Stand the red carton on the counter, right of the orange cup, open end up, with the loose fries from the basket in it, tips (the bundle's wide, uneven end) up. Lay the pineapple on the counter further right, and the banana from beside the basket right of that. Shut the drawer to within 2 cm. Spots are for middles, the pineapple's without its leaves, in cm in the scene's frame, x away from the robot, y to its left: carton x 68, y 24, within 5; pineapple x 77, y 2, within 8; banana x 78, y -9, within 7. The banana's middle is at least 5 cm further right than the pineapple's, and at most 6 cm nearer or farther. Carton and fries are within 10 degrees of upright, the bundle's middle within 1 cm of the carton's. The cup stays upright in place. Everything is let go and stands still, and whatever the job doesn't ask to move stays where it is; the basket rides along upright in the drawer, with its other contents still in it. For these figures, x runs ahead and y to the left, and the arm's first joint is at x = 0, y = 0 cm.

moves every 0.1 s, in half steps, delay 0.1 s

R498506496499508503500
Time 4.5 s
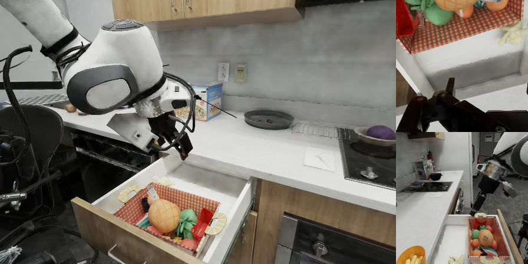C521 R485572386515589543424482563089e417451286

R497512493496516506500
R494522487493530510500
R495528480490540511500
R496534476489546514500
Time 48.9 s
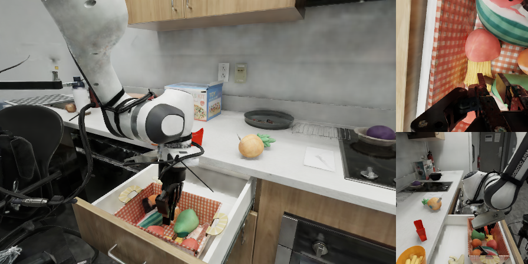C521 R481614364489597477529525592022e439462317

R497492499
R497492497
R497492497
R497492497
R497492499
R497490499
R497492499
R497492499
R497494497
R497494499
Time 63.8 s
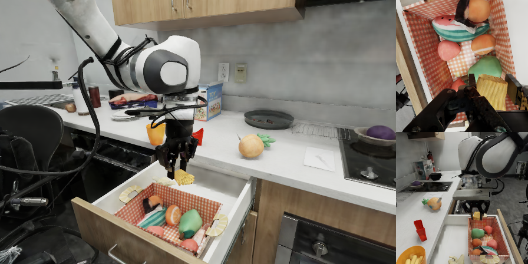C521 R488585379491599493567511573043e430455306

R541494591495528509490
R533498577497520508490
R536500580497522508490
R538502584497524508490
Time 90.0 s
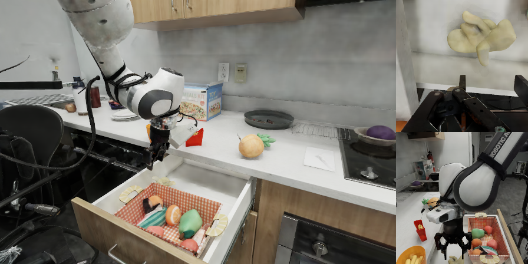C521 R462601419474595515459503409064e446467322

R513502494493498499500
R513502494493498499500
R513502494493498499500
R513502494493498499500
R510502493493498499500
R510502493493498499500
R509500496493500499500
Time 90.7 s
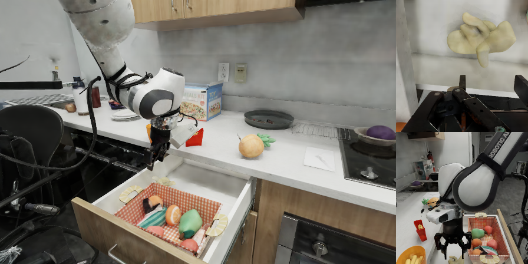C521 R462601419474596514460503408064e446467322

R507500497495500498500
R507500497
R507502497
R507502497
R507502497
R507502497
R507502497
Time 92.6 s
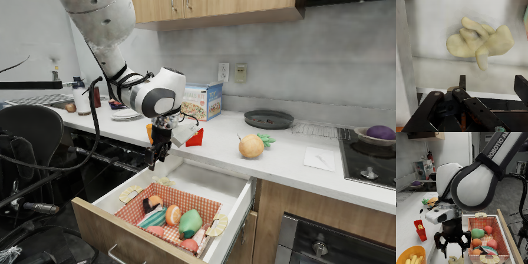C521 R463601419475596512460501408062e446468323

R490542507500498500476
R489550509502500499486
R491550515
R492548517
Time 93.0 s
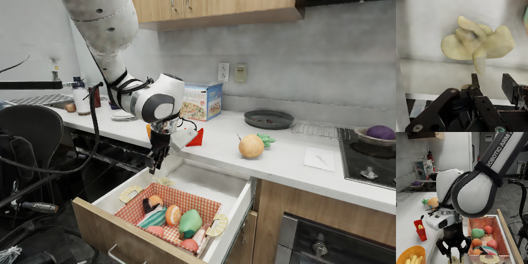C521 R461607418474596510461499408036e447470325

R498534514
R499528513
R501524513
R501522513
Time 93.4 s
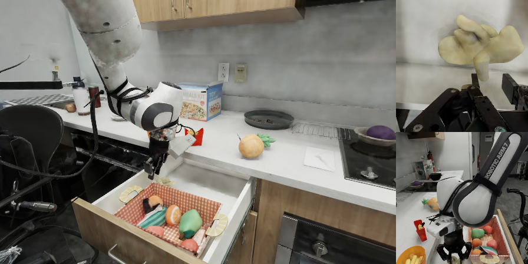C521 R460612419474596509461499408036e449473328

R501518513
R499518513
R499518512
R499520512
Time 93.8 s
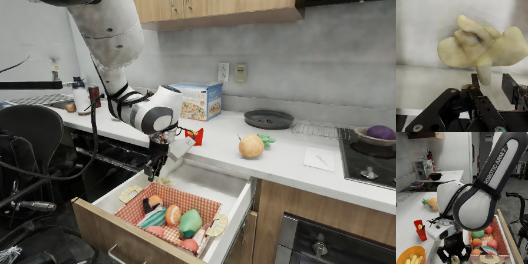C521 R459615419474596509461499408036e450474329

R500520511
R502514510
R504508509
R504504509
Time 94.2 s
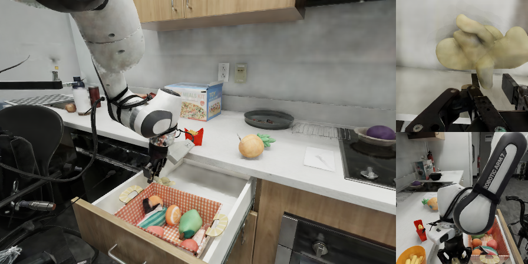C521 R459617420474596509461499408036e450476330

R504500509
R504500509
R502502505
R502502504
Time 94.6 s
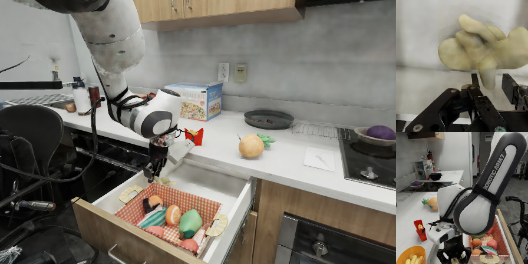C521 R459617420474596510461500408036e450476330

R502502504
R502502504
R502502504
hold
hold
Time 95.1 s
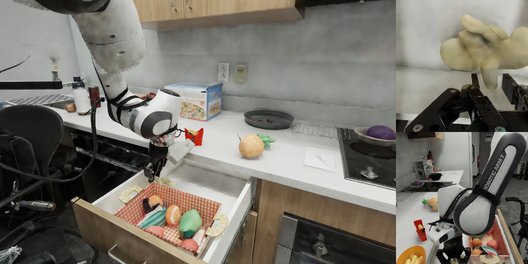C521 R459617421475596511461501408036e450476331

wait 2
R500498496
R500498496
R500498496
R500498496
R500498496
R500498496
R501498497
R501496497
R501496497
R501496497
R501496497
R501496497500498500464
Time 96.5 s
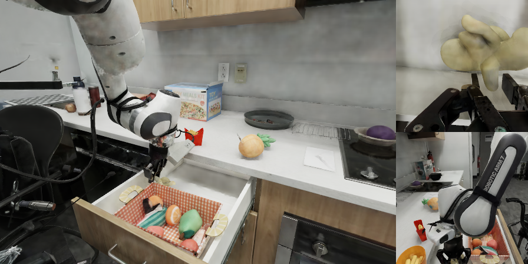C521 R459618421475596512461501408036e450476331

R501496497500498500464
R501496497500498500467
R499496498500500500477
R499496498500500500484
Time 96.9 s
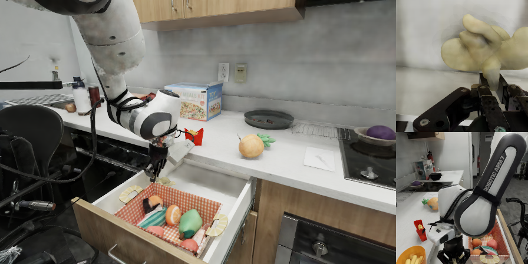C521 R459618421475596512461501408015e450476331

R499496498500500500486
R499496498500500500487
R499496498500500500488
R499496498500500500488
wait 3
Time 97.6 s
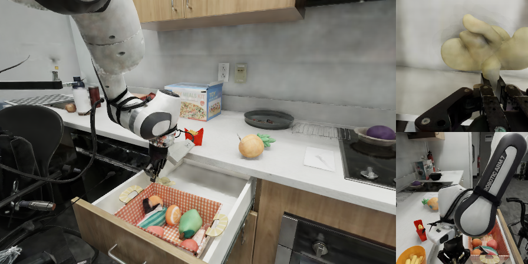C521 R459618421475596512461501408012e450476331

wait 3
R500486500
R500472500
R500460500
R497452497
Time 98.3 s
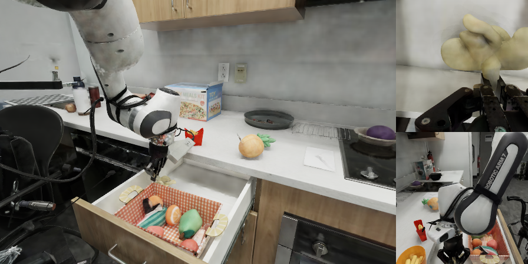C521 R460616421476596512461502408012e450475330

R491448495
R489448494498500505490
R489432494498500505490
R489416494496500506490
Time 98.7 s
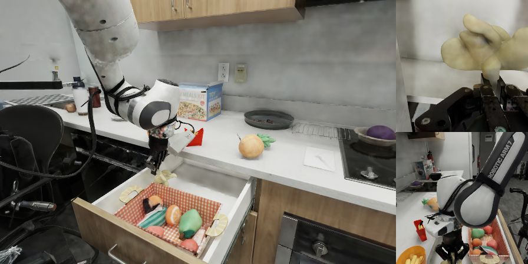C521 R460609422477597513461503408012e447471327

R494396492498502505490
R499380492498502505490
R525384478498512505490
R552392465498520505490
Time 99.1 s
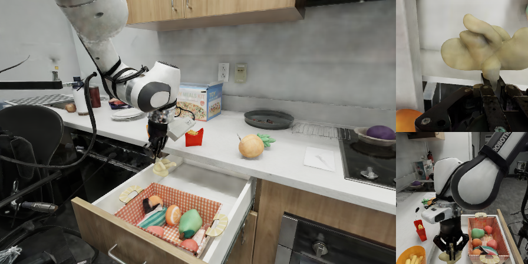C521 R461595421477597512460502408012e442465321

R571420457498526505490
R575446453498528505490
R573464454498528505490
R551480466499522507490
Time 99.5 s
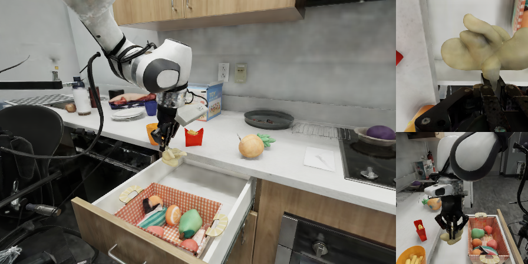C521 R473583415479597515449503414012e438460314

R550480469501520506490
R553476467501522506490
R562472463501526506490
R550474471501522506490
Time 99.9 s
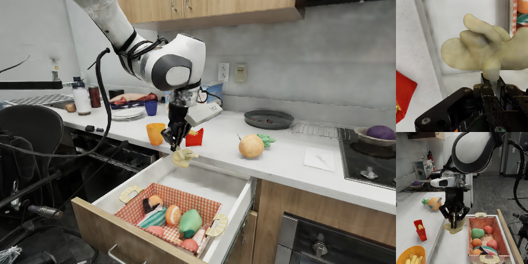C521 R484580410481597518440503420012e438459311

R552474470501522506490
R556474473501522506490
R566474470501526506490
R554476478501520506490
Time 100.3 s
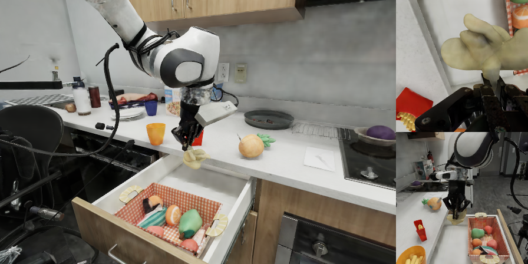C521 R494578404484597520430503428012e438458309

R557476481501520506490
R562476483501522506490
R574476480501526506490
R561480485501520508490
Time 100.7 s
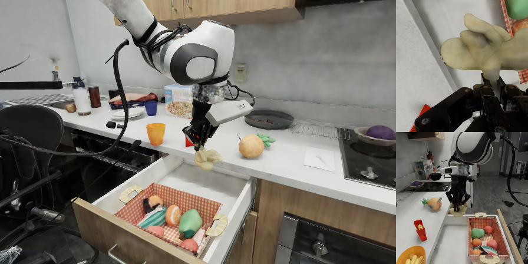C521 R504575398487597522423503437012e439458307

R566484486501520508490
R570486490501522508490
R581490490501526508490
R568494496501520508490
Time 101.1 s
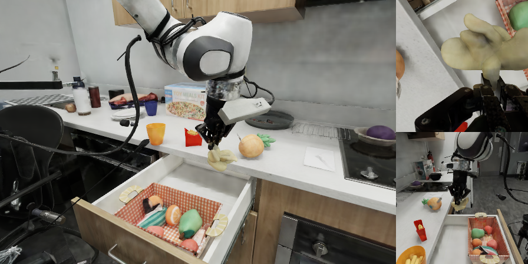C521 R514572393489597523416504447012e441458306

R573498496501520508490
R580500497501522508490
R590500495501526508490
R574502499501520508490
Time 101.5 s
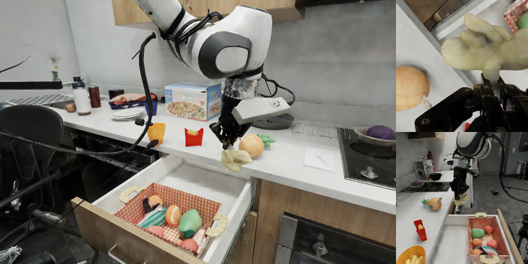C521 R525570389492597525410504457012e444460305

R580504508501520508490
R587504518501524506490
R598502524501528506490
R581506523501520506490
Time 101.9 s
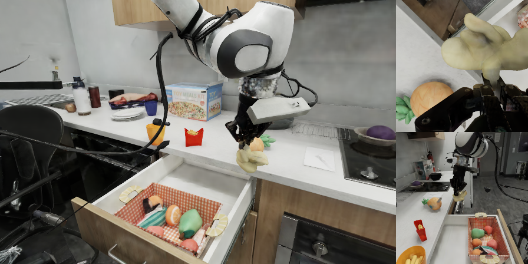C521 R536569387495596527405504469011e448462306

R582508536499520507490
R583510548498522505490
R593510559498526505490
R577514553498520505490
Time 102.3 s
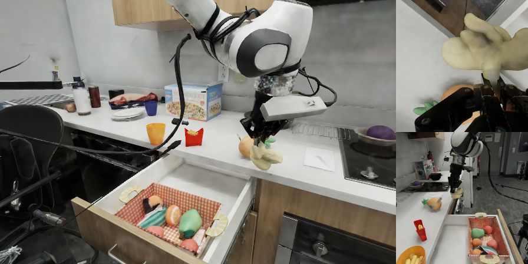C521 R547568390498596528402503482011e454466309

R575516560498520505490
R576518567495522504490
R579516572495522504490
R563516562497516503490
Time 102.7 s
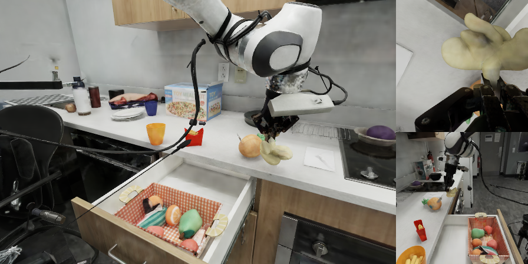C521 R557568397501596529400503494011e460473313

R558526555497512503490
R552532547497510503490
R544532539495508504490
R535538535495506502490
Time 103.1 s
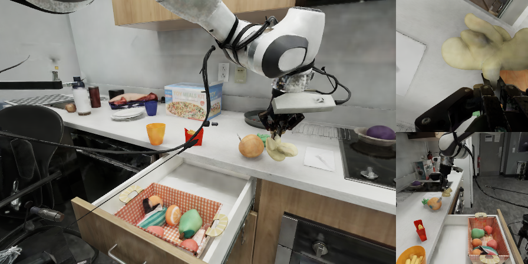C521 R564569403502596529400502502011e465480318

R529538531496504502490
R522538525
R518532520
R516530517
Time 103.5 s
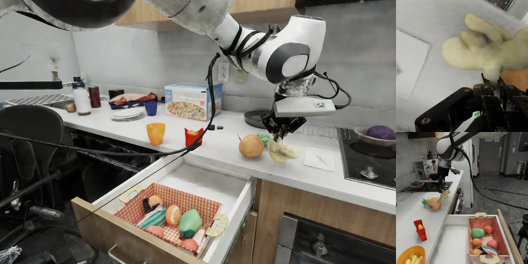C521 R567572406503596529400501504011e468484321

R515530518
R513532518
R512536517
R512530517
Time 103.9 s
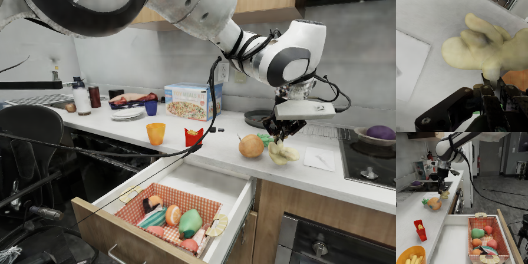C521 R567574407502596529400501505011e469486321

R513526514
R513520514
R512516512
R510516513
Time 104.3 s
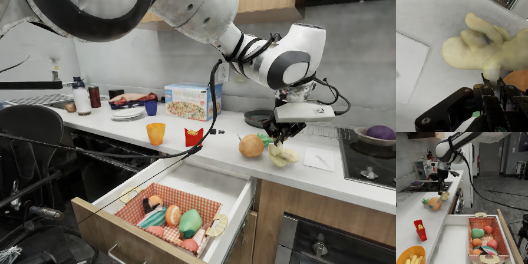C521 R568576407502596529400501505011e470487322

R510516513
R510518513
R510518513
R510518513
R510518513
R509518511
R509514511
R506508508
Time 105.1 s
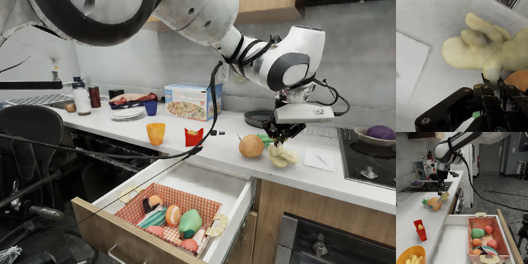C521 R568577408502596528400501504011e470488323

R506502504
R503500503
hold
hold
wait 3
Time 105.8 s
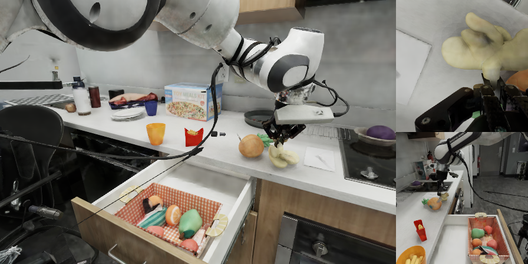C521 R569578408503596528400502504011e470490323

hold
hold
hold
hold
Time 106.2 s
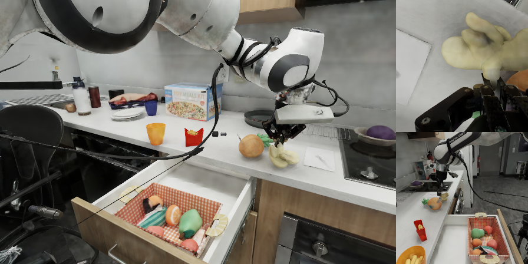C521 R569578409502596528400501504011e471490324

hold
hold
R499500498500500500525
R499500498500500500525
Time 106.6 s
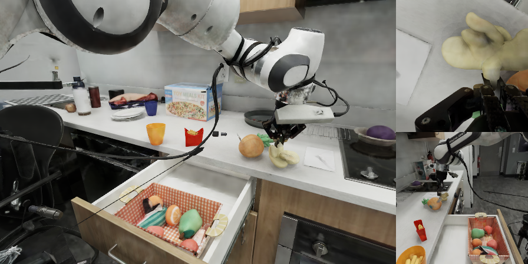C521 R569578409502596528400501504011e471490324

R499500498500500500524
R500500500500500500515
R500500500500500500506
hold
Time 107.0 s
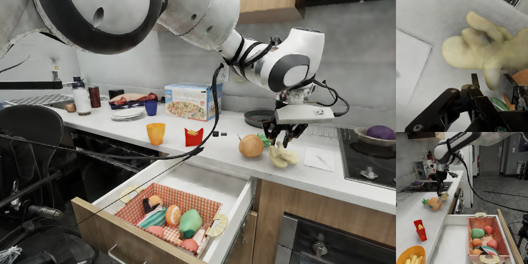C521 R569578408502596528400501504036e471490324

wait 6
R499476492
R498454486
R482438469498502501500
R465426452496504502500
R441442437495506502500
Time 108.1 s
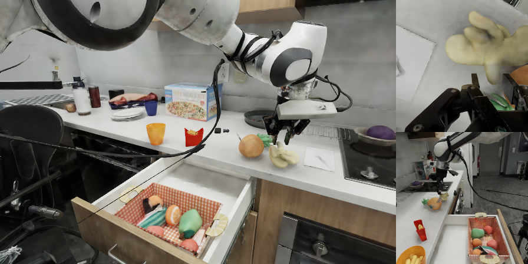C521 R570573407503596527400502505036e470488323

R420464424493508503500
R405482416492510506500
R420494431495508502500
R420496431496508500500
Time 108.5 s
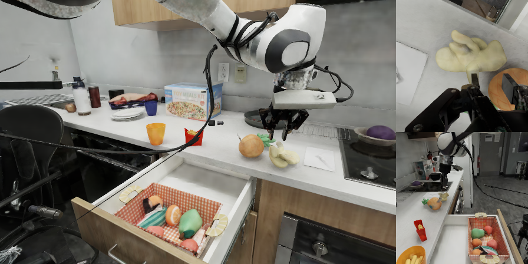C521 R563568400501597524400499508036e464479319

R418498430495508498500
R408500423495510498500
R424498438497508497500
R420498435497508497500
